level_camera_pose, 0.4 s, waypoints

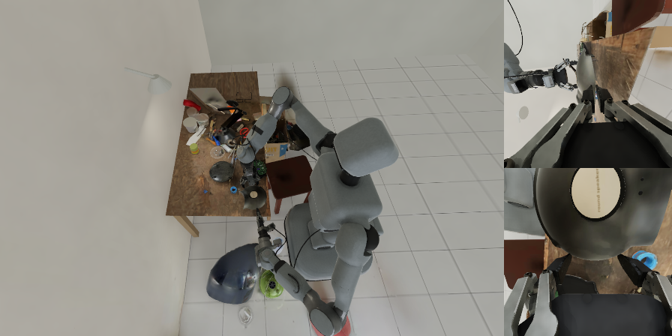R -17 1227 620, 5 99 -15, -97 1 -23, 84. L 24 1216 457, -20 19 96, 5 98 -18, 6. Camera 1274, -1 85 53, 100 1 0
R496807405505599485403501477084 L506804364480519596505598482006

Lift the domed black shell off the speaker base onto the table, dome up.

R497809402506598483403502476080 L507807365481518597505598483002
